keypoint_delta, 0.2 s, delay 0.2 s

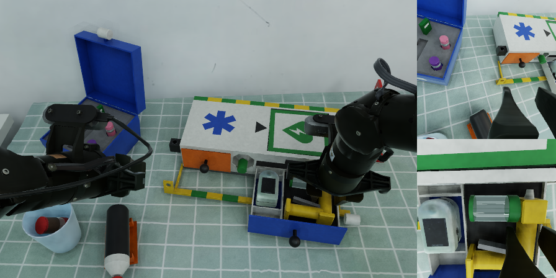R 173 504 316, 2 98 18, 98 2 -21, 30. L -138 410 313, 38 68 63, 92 -20 -33, 34. Camera 557, -3 75 66, 100 4 0

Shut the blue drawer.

R488454448502498501494497511 L500500500496501501504500498
